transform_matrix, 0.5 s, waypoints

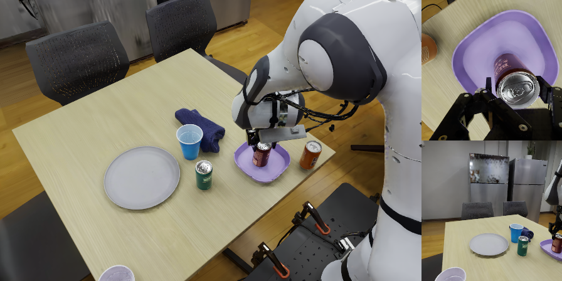R 449 -177 92, 0 0 -100, 49 87 0, 65. Camera 79 390 907, 48 -42 -77, -66 -75 0
matrix: -0.869 0.495 0.002 0.449 0.495 0.869 -0.002 -0.177 -0.003 -0.001 -1.000 0.092; gripper: 0.065

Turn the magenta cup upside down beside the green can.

matrix: -0.869 0.495 -0.004 0.448 0.495 0.869 -0.004 -0.175 0.002 -0.005 -1.000 0.116; gripper: 0.088
